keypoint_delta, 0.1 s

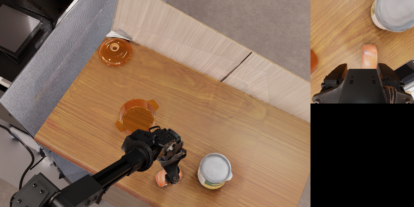R 20 813 239, 5 100 2, 42 0 -91, 50. Camera 870, 0 90 43, 100 0 0

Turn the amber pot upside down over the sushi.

R466493501530495522538495516
